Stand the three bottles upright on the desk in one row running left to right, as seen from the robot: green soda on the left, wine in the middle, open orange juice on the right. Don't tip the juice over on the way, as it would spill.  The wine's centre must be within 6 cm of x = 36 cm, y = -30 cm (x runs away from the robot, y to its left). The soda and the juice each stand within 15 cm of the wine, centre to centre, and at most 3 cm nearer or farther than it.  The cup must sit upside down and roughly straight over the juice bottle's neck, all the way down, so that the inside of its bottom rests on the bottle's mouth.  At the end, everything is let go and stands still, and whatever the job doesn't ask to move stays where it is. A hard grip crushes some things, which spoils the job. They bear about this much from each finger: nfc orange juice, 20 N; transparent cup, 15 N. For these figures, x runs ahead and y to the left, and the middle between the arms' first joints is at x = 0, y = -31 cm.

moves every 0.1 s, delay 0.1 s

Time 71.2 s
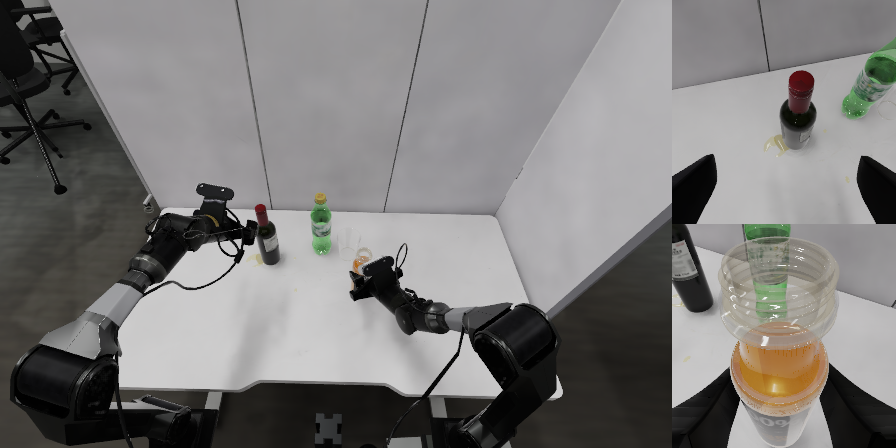C550 R518693374457544579587500548053 L441659384515573567597501477099

R504518496 L508501516
R503517497 L508501514
R503517497 L508501515501501499500
R503517497 L508500513
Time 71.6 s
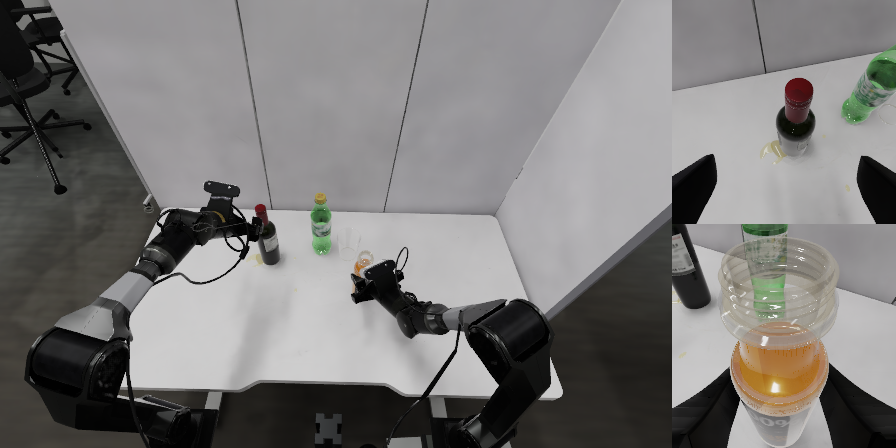C550 R518695374456544579587500549053 L443661388515573566597501477099

R503516497 L507499512
R503515496 L507500510
R503515496 L507500511
R503515496 L507500511
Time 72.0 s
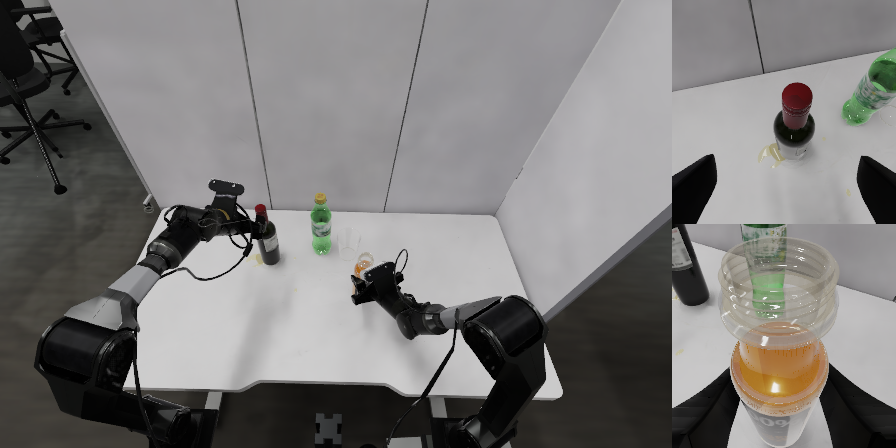C550 R519697374456543579587499549053 L444663390515574565597501476099

R502514496 L505497509
R502512497 L504495507
R502510497 L503494505
R502510496 L504494505
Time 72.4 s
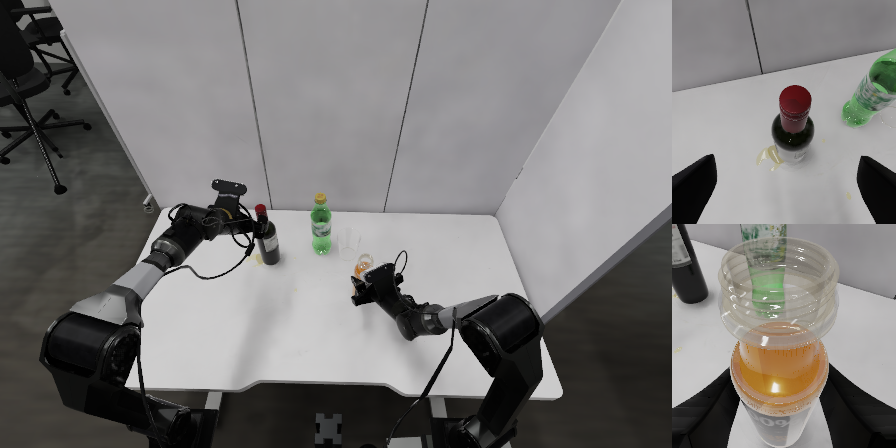C550 R519698374457544579587499549053 L445664392516574565597501476099

R502510496 L503495505
R502510496 L503495505
R502508497 L503496504
R502505498 L502497502
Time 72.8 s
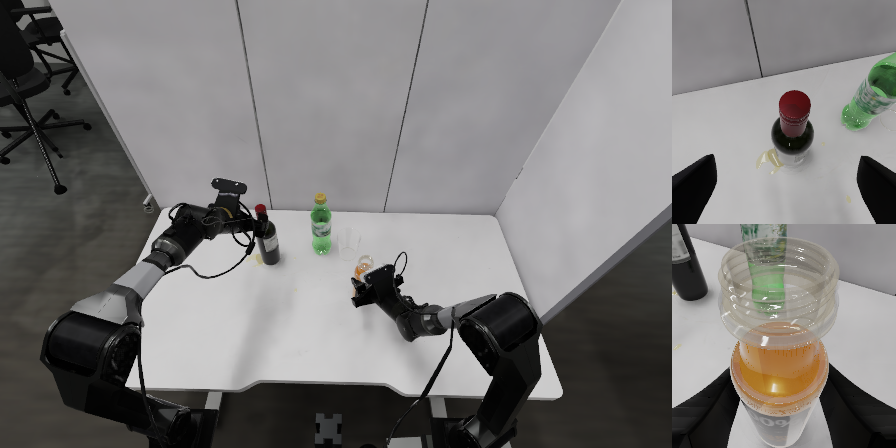C550 R519700373457545578587500549053 L445663393516573567597501476099

R501502499 L502498501
L500500500
hold
hold
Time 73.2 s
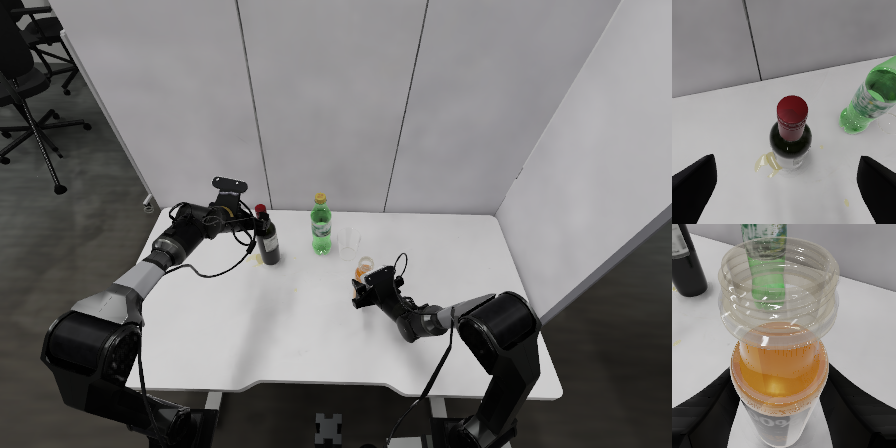C550 R519700373457545578587500549053 L446662393516572567597500476099

hold
R500500500500500500540 L500501500499501500460
R500500500500500500540 L500501500499501500460
R501503499499500500527 L500501499499501500465
R501506498498500499507 L499500499500500500485
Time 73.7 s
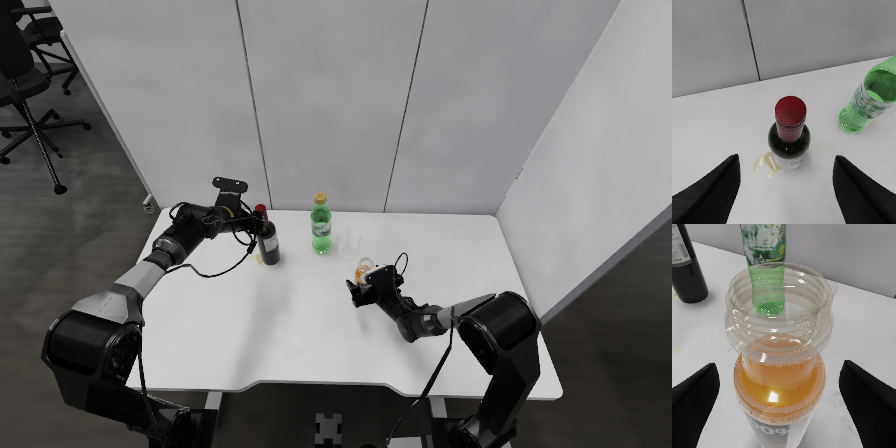C550 R519699374456542579587500548092 L446663393517573567597500475055

R501506498 L499500499500500500495
R501505498
R501505498
R501505498
R505499492 L500502502
R508494486 L502504504
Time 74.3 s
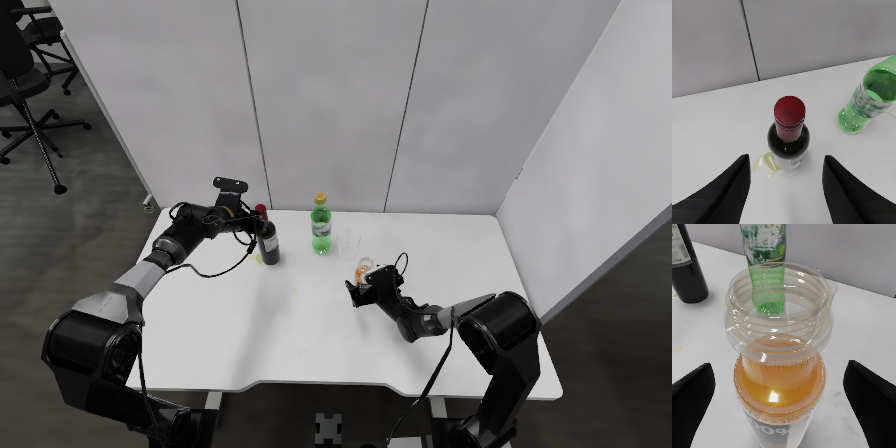C550 R519699373456543579587500549093 L446663393517573567597500475051

R514484478500500498500 L503505506
R517476474 L503506508
R515480478 L502503508
R513475484502500496500 L502502508
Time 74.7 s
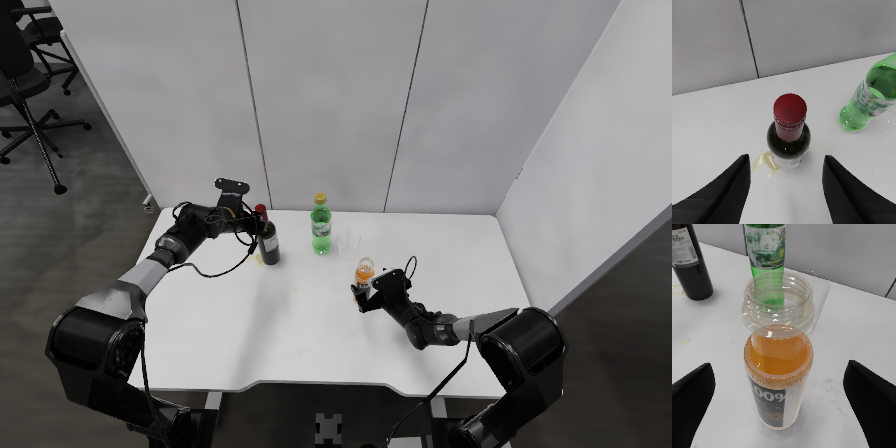C550 R523692366456543579587499549093 L446665394517574566597500475051

R512468488504499493500 L503501508
R512464490505499491500 L503502508
R506464500504497490500 L503502508
R499463511504497490500 L503502508
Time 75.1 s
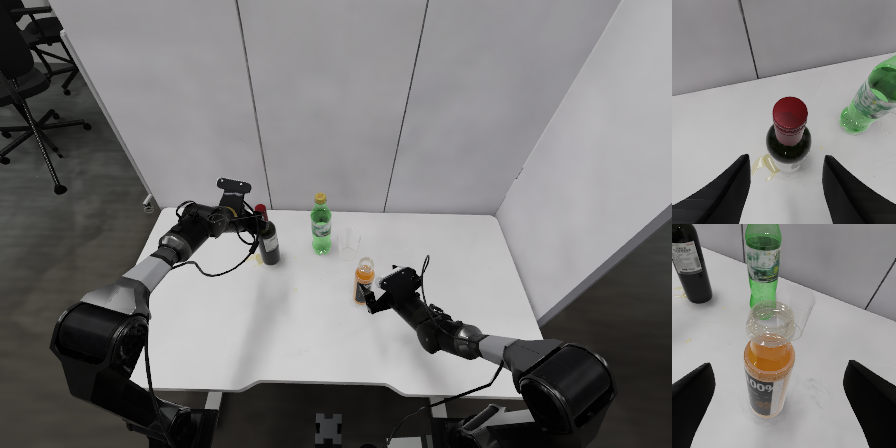C550 R527683364459543580587491549093 L447666395517573566597500475051

R496461518504496490500 L503502508
R498465526502497490500 L504502508
R501470531499497491500 L504503509
R501481523498498494500 L504502507
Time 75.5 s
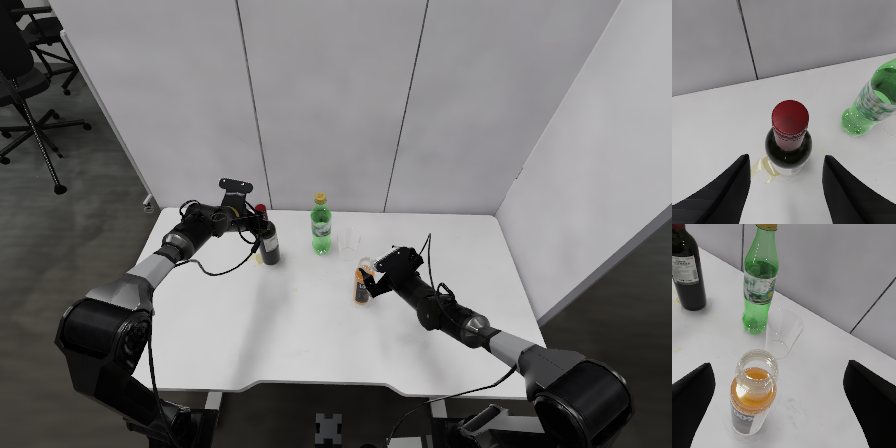C550 R526669372461545580582478553093 L447668397517574566597499475051

R503491525496498494500 L504502508
R505495530495498493500 L504503508
R506499538494497493500 L504504510
R505503540492495493500 L505505510
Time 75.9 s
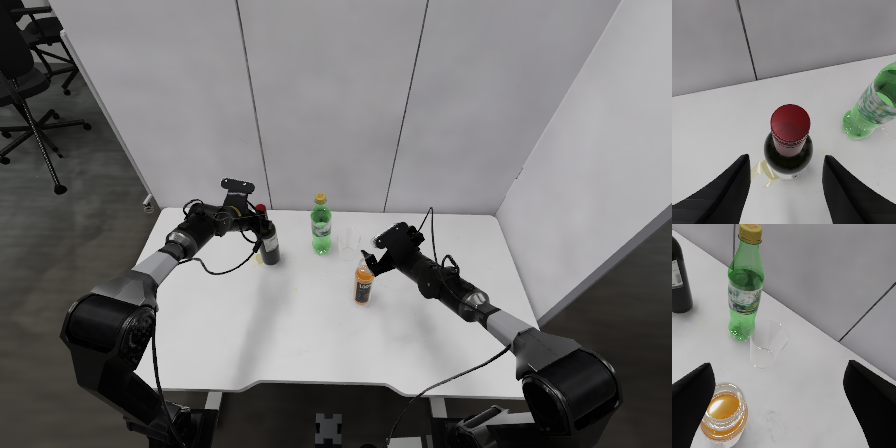C550 R528666382462551577580475555093 L448670399517574566597499475051

R501512538490492493500 L505504510
R497519536487490494500 L505504510
R494527531486486495500 L505504510
R491532527486484496500 L504504510
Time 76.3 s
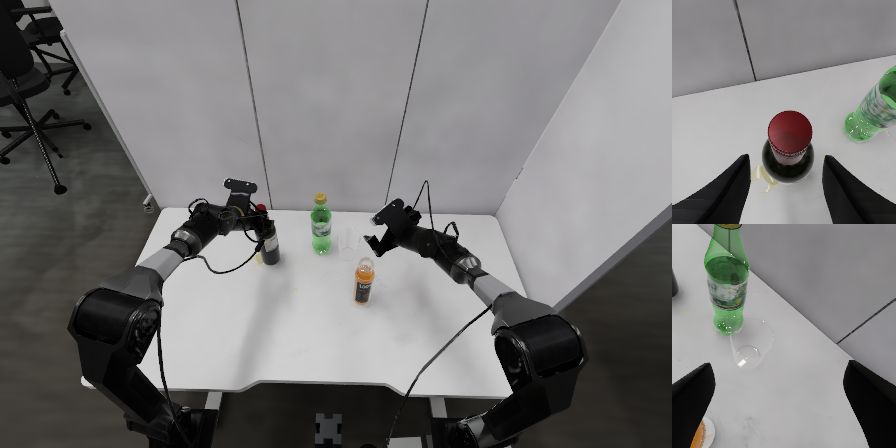C550 R528671395460563567572477565093 L448672401517574566597499476051

R489535522486481498500 L504505510
R487536518486480500500 L504505509
R490524510491486501500 L504502507
R490522505492486502500 L504501507
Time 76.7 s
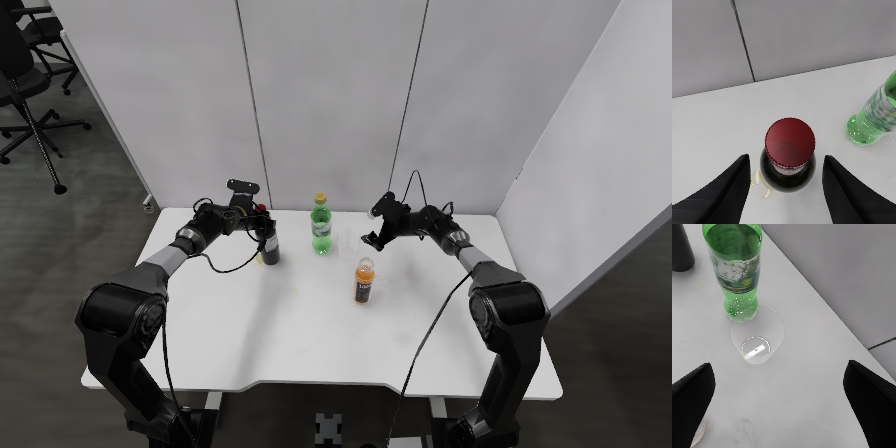C550 R526683402450572548558487581093 L449674403517574565597499476051

R490520504493487503500 L504501507
R490520505493486503500 L504502507
R492515502495490503500 L504501506
R493512500496491503500 L503500505
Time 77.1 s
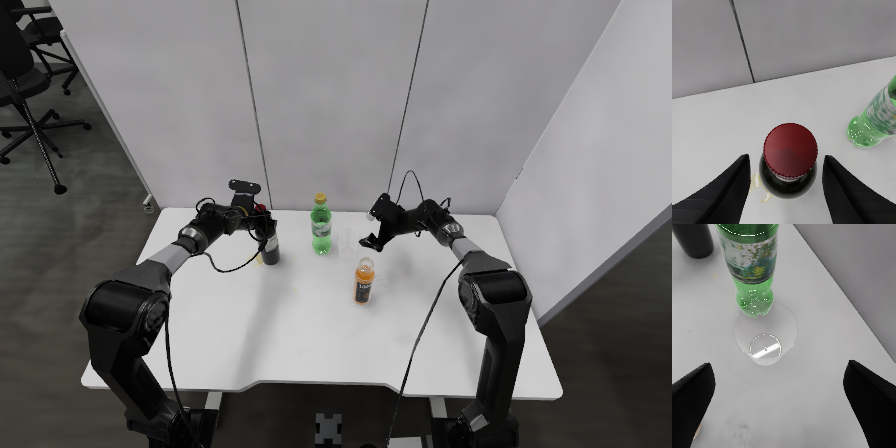C550 R524690404443574536547493588093 L449675404517574565597499476051

R494510499496492504500 L503500505
R494509499496492504500 L503500505
R495508498496492503500 L503500505
R495507499497493503500 L503499505
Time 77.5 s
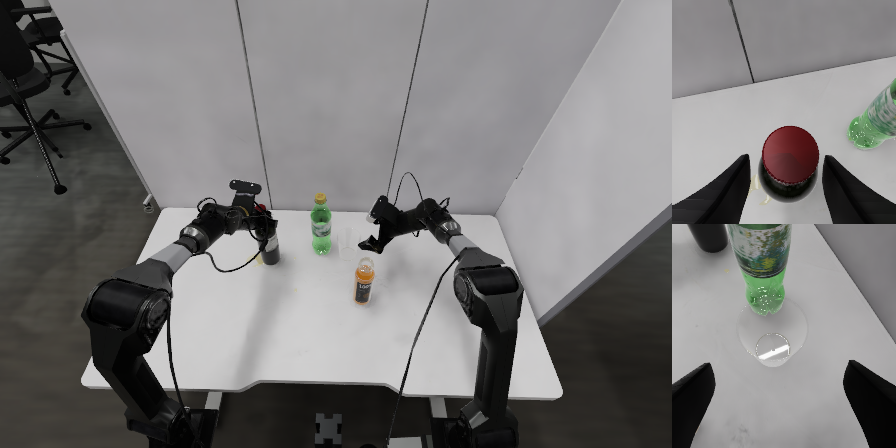C550 R523693405439573530542497591093 L449676405517574566597499476051

R495506499498493503500 L503499505
R495507499498494503500 L503499505
R495505499498495503500 L503499504
R496502498498497503500 L503499503
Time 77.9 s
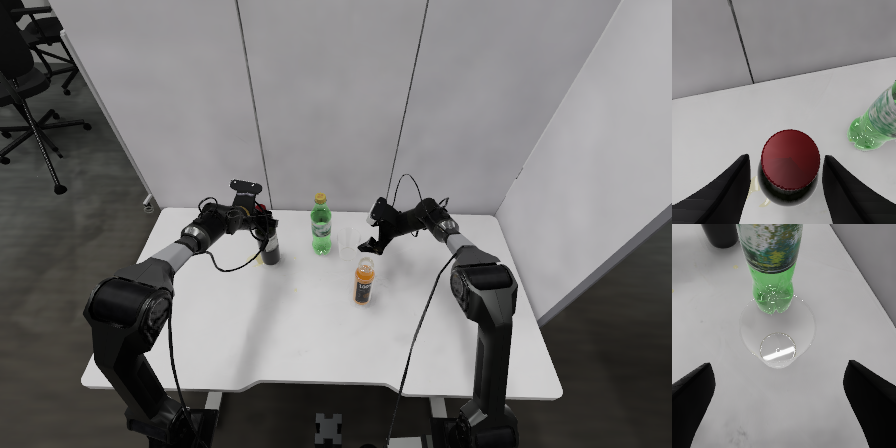C550 R522696405436573525536500593093 L450677406517574566597499476051

R497499498499498502500 L503498503
R498498498 L503498503
R498498499 L503498503
R498498499 L502498502
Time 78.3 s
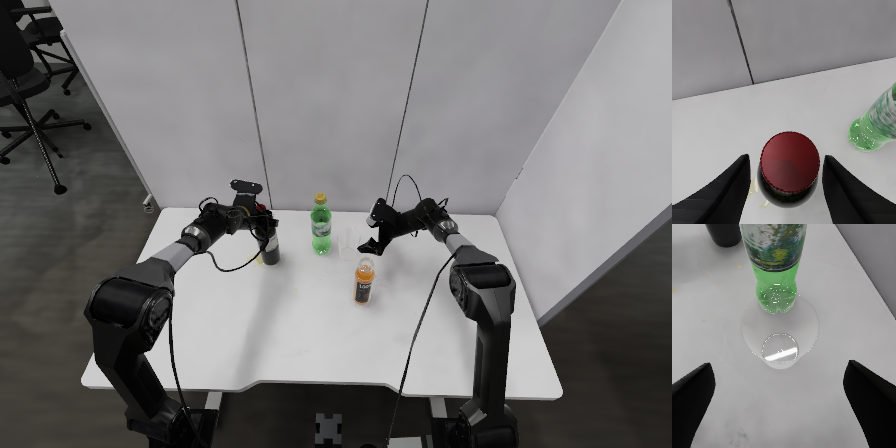C550 R522697405435573524535500594093 L450676406517573566597500476051

R498498499 L501499501
hold
hold
hold
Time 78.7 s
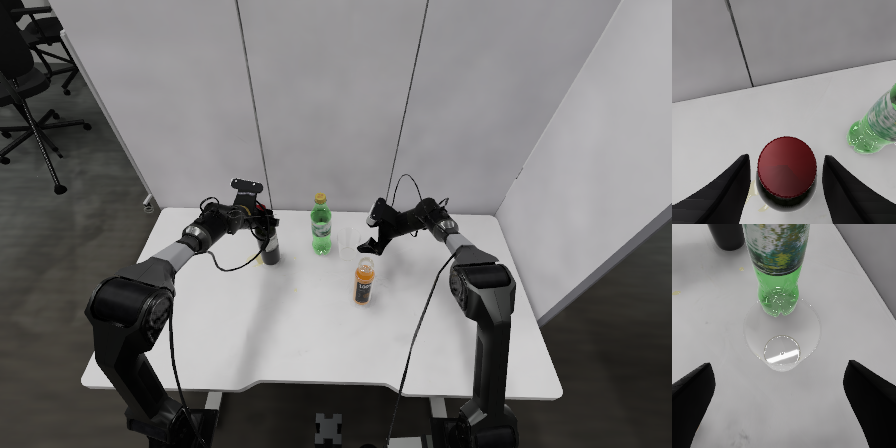C550 R521696405434572523534501594093 L450676406517573566597500475051

hold
L500500500500500500460
L500500500500500500460
L500500500500500500471
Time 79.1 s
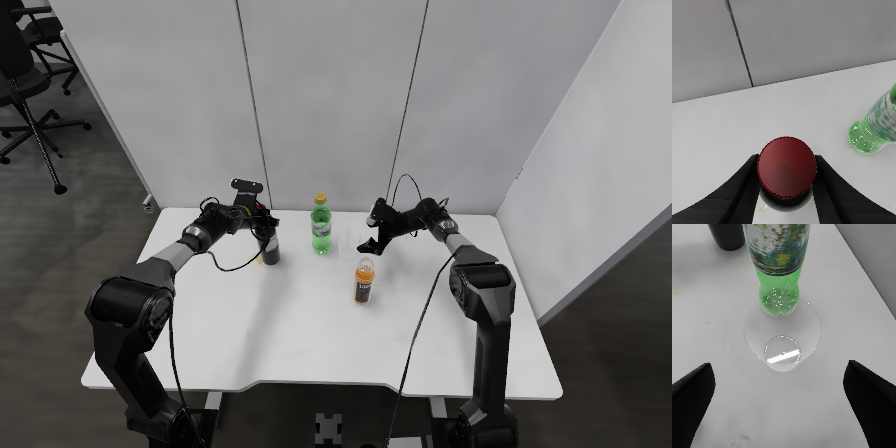C550 R521696405434572523534501594093 L450676406517573567597500475029

L500500500500500500478
L500500500500500500478
L500500500500500500478
L500496500
L500491500
L503479498500501500490
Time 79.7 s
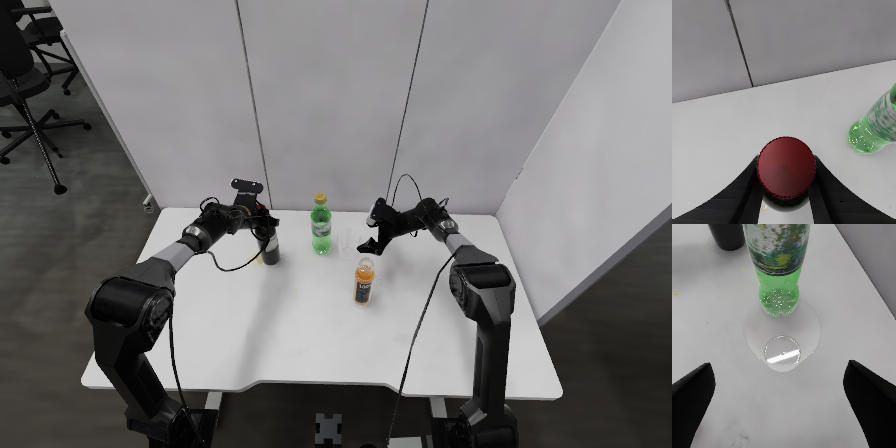C550 R521696405434572523534501594093 L450676406517573566597500475029

L506468495500502500490
L505470495
L504471499503502500490
L503471503506501499490
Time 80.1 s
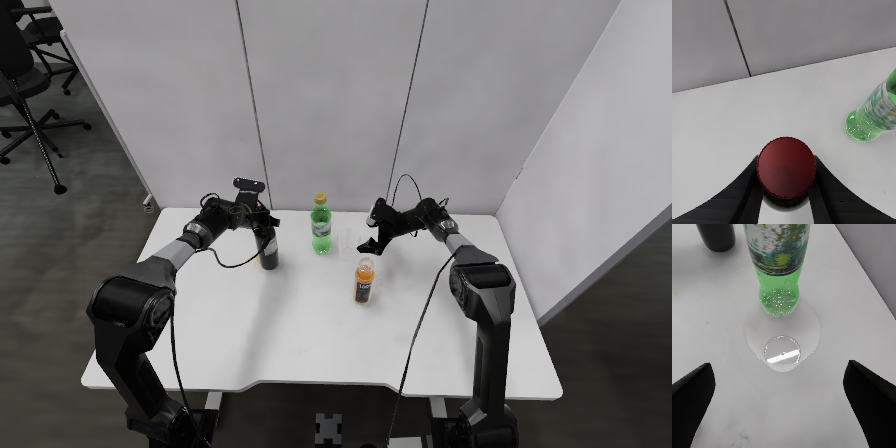C550 R521696405434572523534501594093 L451676404516578561597500475029

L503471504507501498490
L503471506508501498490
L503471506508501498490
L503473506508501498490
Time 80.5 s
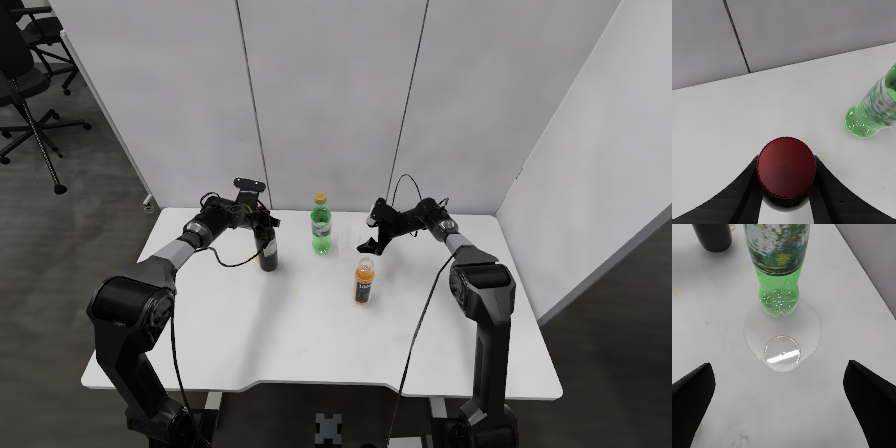C550 R521696405434572523534501594093 L451675404516578560597500474029

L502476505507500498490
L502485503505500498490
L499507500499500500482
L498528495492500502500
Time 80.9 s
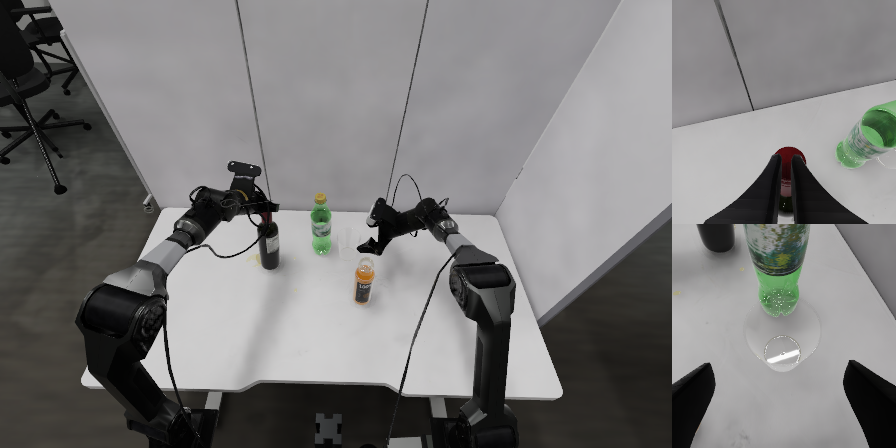C550 R521696405434572523534501594093 L452660407520567572596500474004

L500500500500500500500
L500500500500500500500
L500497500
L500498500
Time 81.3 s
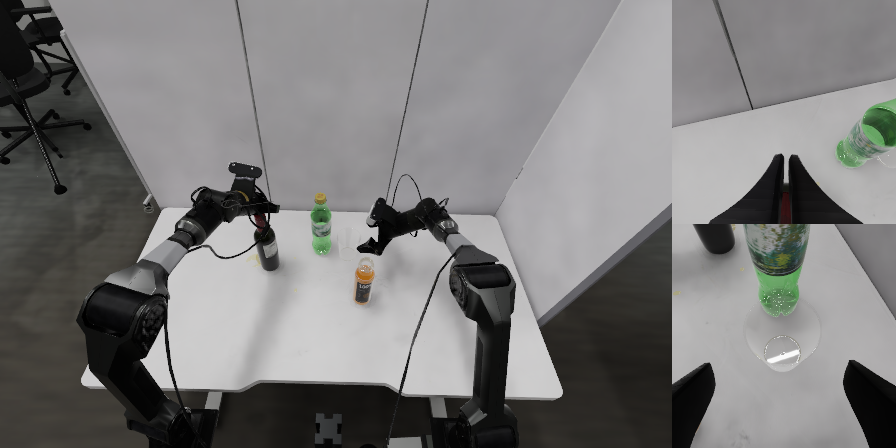C550 R521696405434572523534501594093 L452662407519568571596500473004

L500498500
L500498500500500500540
L500498500500500500540
L500498500500500500540
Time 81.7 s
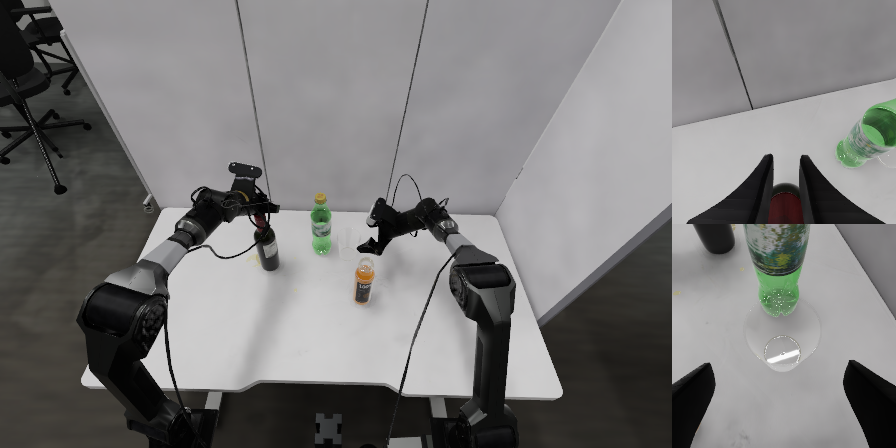C550 R521696405434572523534501594093 L453662407519568571596500473038

L500498500500500500530
L500499499500500500518
L500500499500500500506
hold
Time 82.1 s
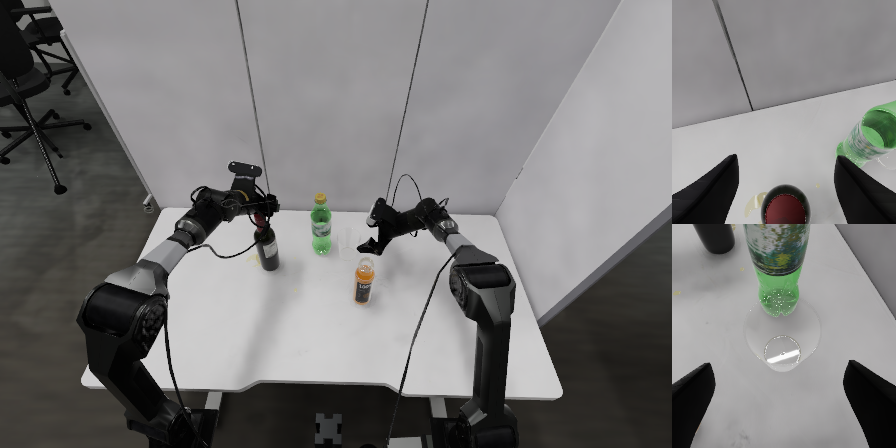C550 R521696405434572523534501594093 L453661407520568571596500473068

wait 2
L498495494
L497490488
L494482478
L492479469
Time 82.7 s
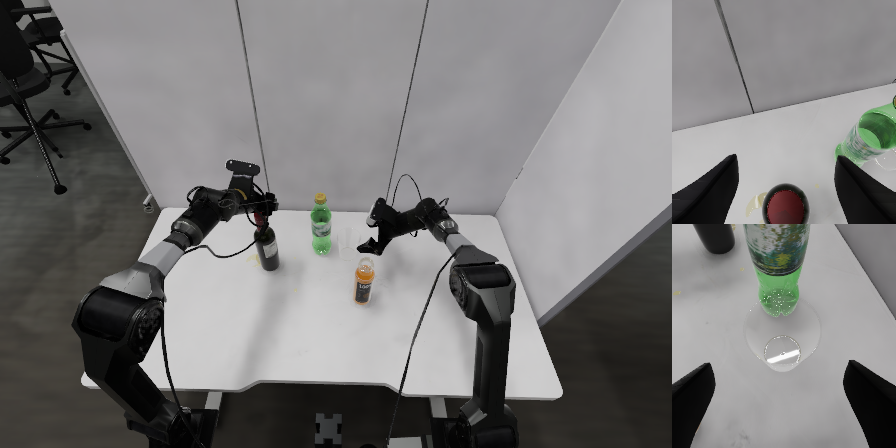C550 R521696405434572523534501594093 L452657405520566572596500473068

L491482465
L491486463497500501500
L492505470495500501500
L493519478494500501500
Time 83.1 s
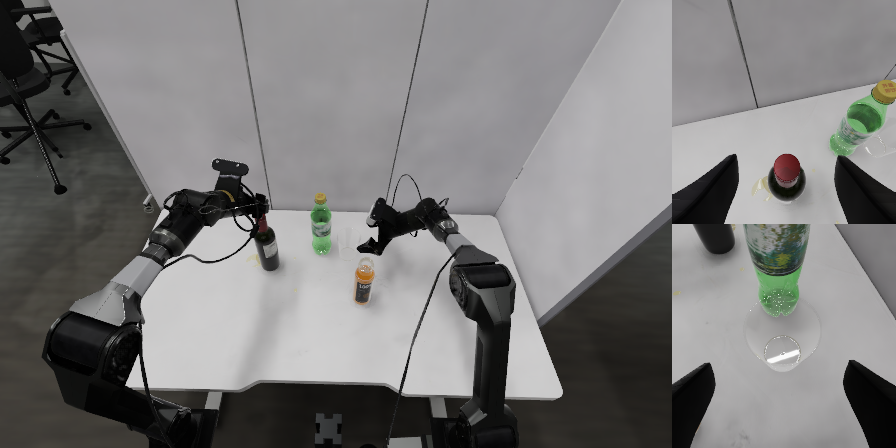C550 R521696405434572523534501594093 L449650395520566572596500474068

L495527485494500502500
L496521492496500501500
L496515495
L496512496499500500500
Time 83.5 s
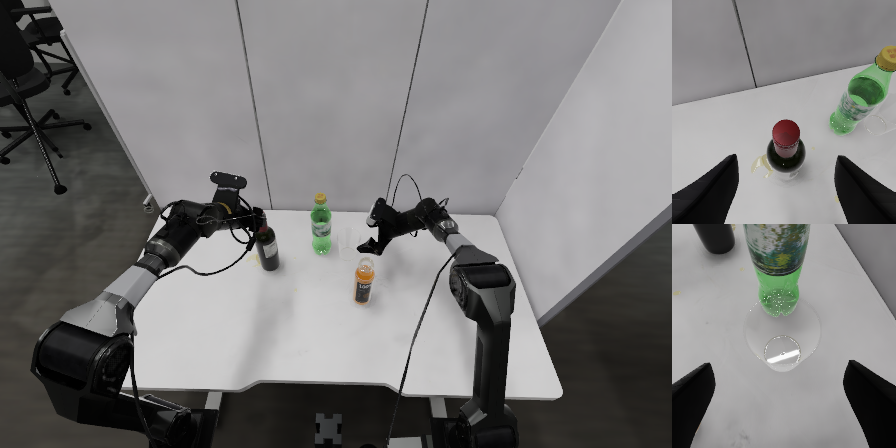C550 R521696405434572523534501594093 L448656390519571568596500473068

L497512496
L496511496
L496510497499499501500
L496510497
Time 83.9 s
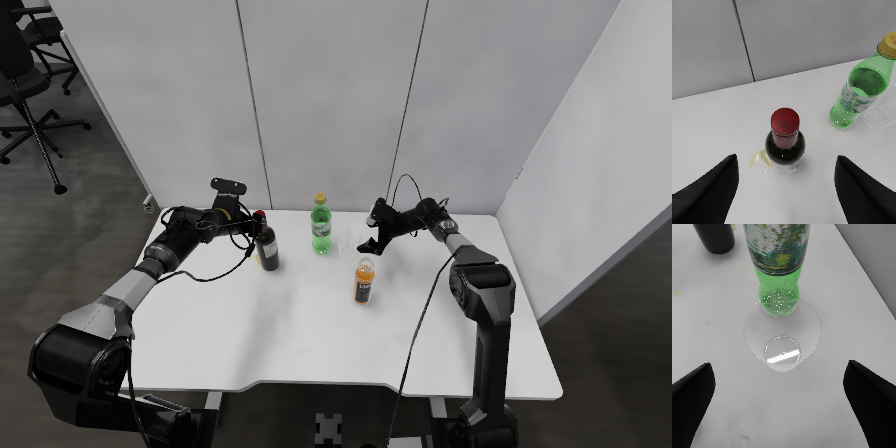C550 R521696405434572523534501594093 L447659388519572567596500473068

L496510497
L496509498
L496506499
L497504501
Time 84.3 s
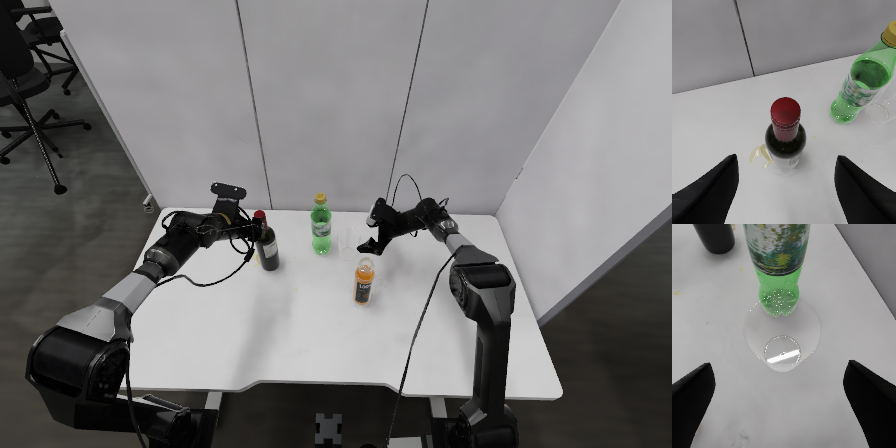C550 R521696405434572523534501594093 L447661387519572566596500473068

L497502501
L497502501
L497502501
L497502501
L497502501
L498502501
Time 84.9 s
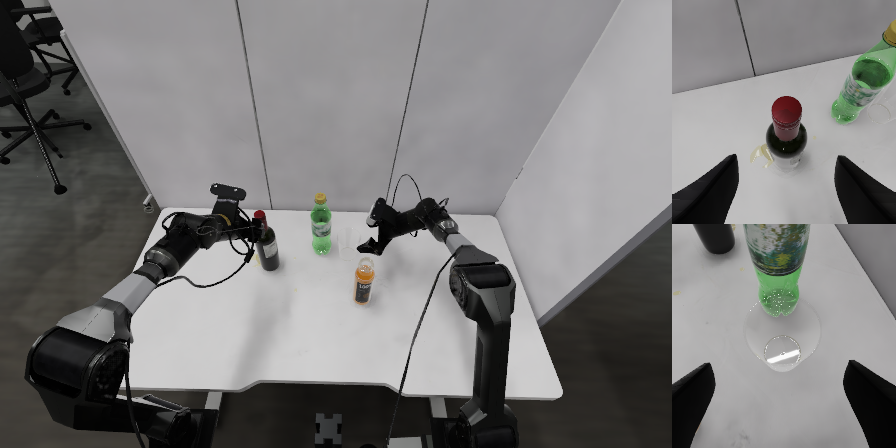C550 R521696405434572523534501594093 L446662387519572567596500473068

hold
hold
hold
L502508509499500500482
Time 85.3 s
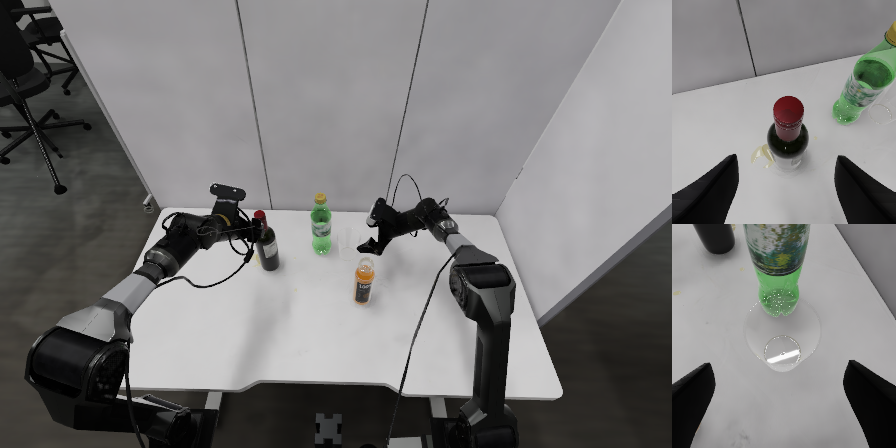C550 R521696405434572523534501594093 L446662387518572567596500473068

L505515517498500500482
L507522524498500500491
L507521526
L507518524
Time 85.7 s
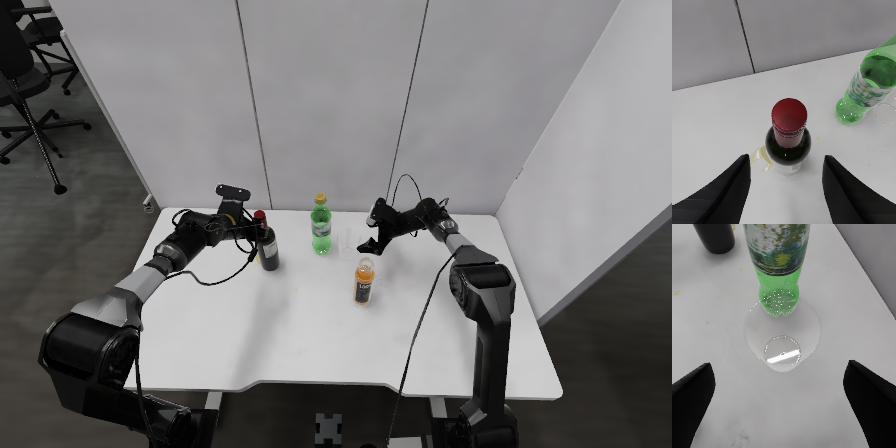C550 R521696405434572523534501594093 L447667391518574565596500473051

L505510516
L504507514
L504506513
L504507513
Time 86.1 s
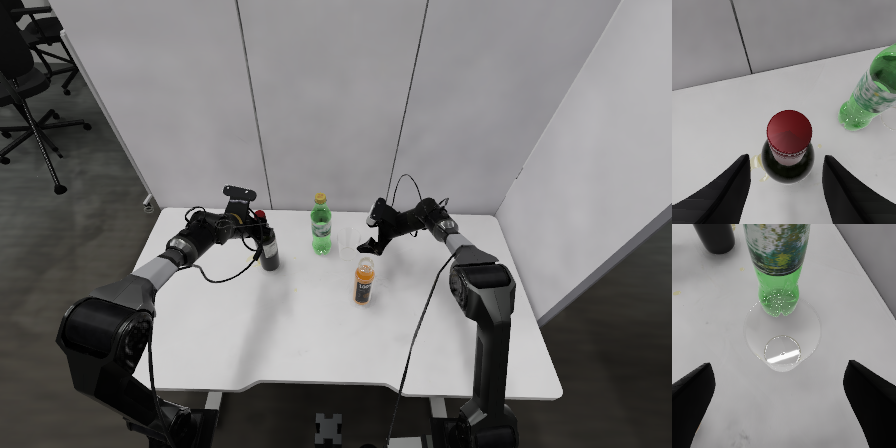C550 R521696405434572523534501594093 L449673396518574565596500474051

L503506511
L503505510
L503504510
L503504510
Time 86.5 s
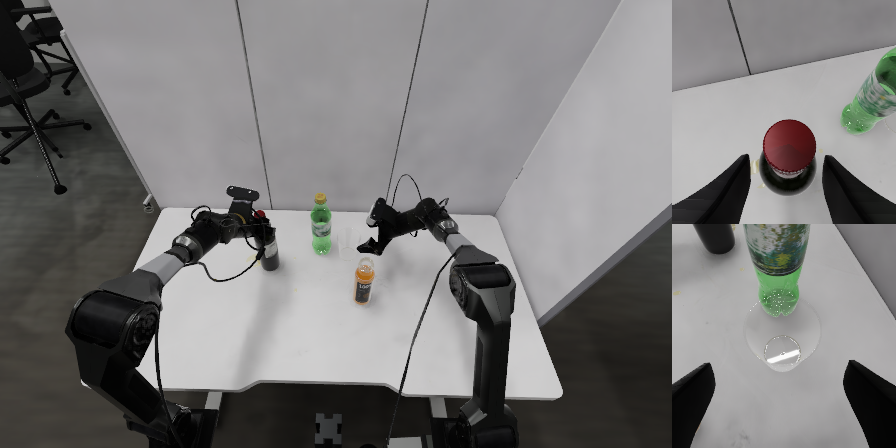C550 R521696405434572523534501594093 L449675398518574565596500474051

L503505510
L502502508
L502500505
L501498504
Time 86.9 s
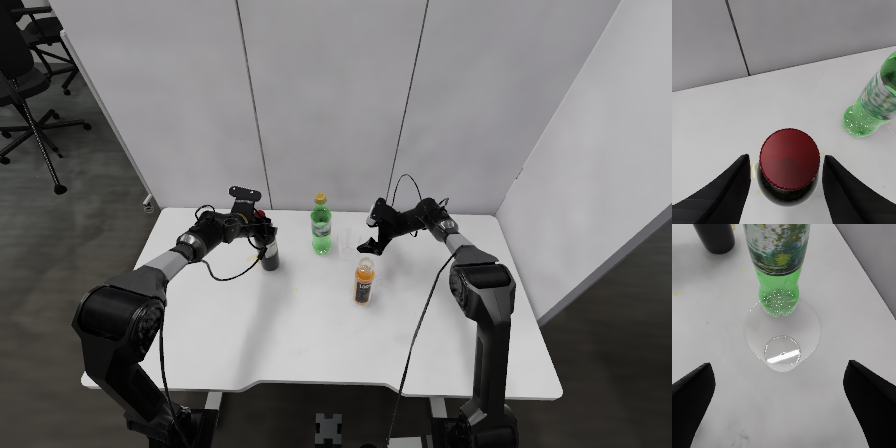C550 R521696405434572523534501594093 L450677400518574565596500474051

L501498504
L501498504
L501498503
L501499502
hold
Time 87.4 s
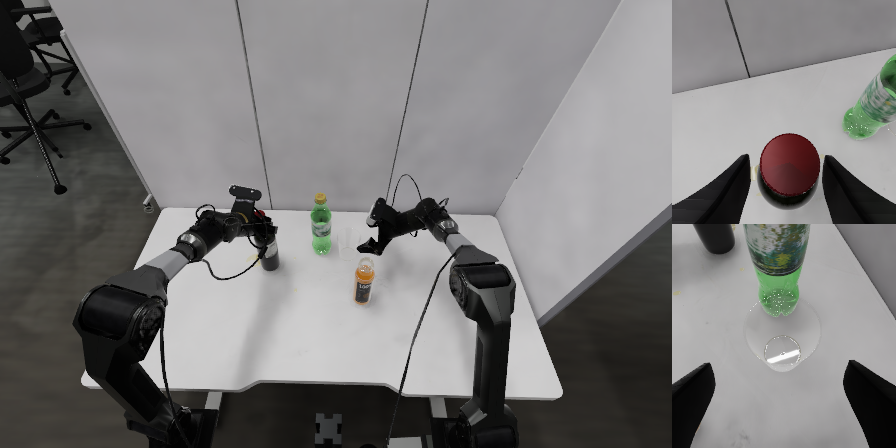C550 R521696405434572523534501594093 L450677401518573566596500474051

hold
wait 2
L500500500500500500460
L500500500500500500460
L500500500500500500471
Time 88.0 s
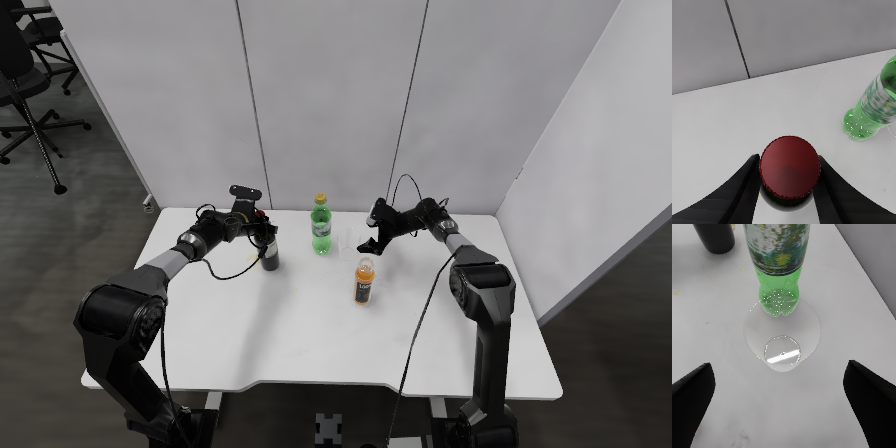C550 R521696405434572523534501594093 L450677401518573566596500474029

L500500500500500500478
L500500500500500500478
L500500500499500500478
L500495500
L500491500
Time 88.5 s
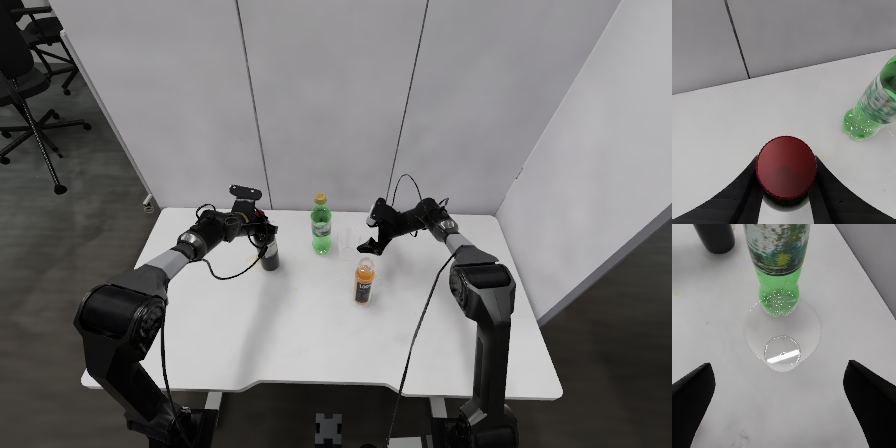C550 R521696405434572523534501594093 L450677401518573566596500474029

L503479498500501500490
L505467496
L505469496
L505471500504501499490
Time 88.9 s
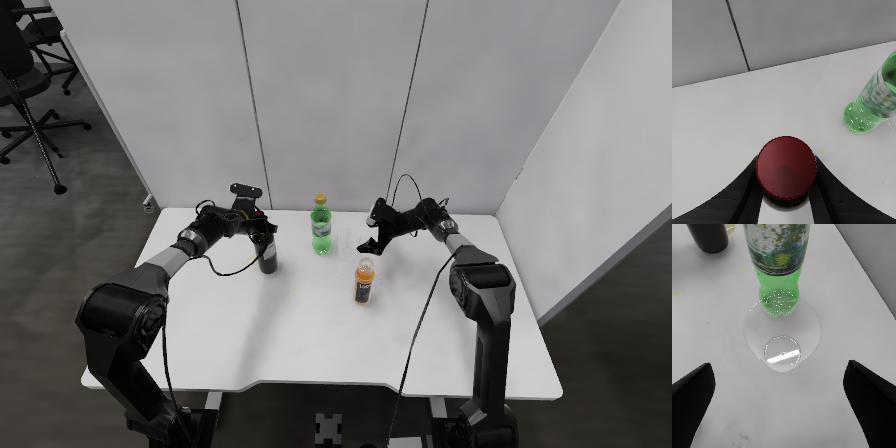C550 R521696405434572523534501594093 L450676399516578560596500474029

L505471504507501498490
L505470505508501498490
L504470505508501498490
L504471506508501498490
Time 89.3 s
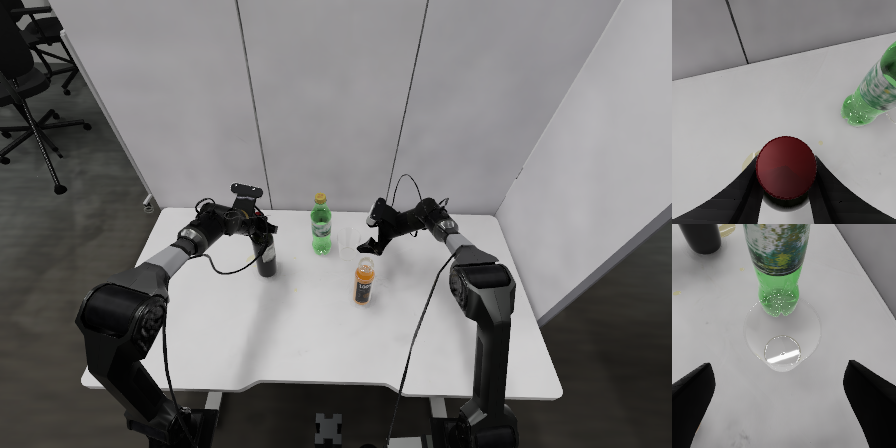C550 R521696405434572523534501594093 L450676399516579559596500473029

L504473505508501498490
L503477505507501498490
L503484504505501498490
L502492503503500499490
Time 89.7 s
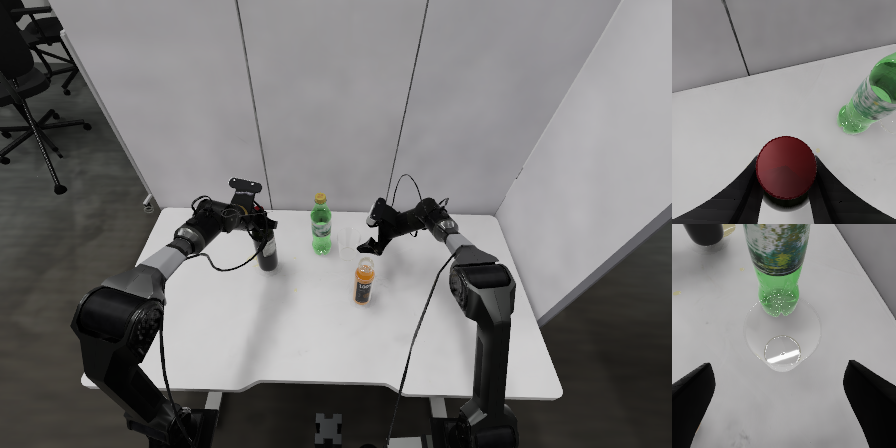C550 R521696405434572523534501594093 L451671399518576562596500473029

L501497502
hold
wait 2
L509498495501502500490
L518496489500505500490
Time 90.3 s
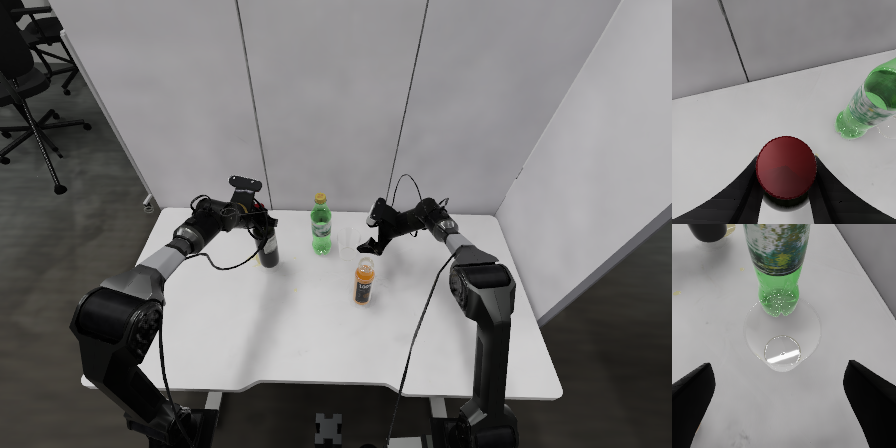C550 R521696405434572523534501594093 L452669400519575564596500472029

L529495482500508500490
L534495477500510500490
L536498474499511500490
L536500473498511501490
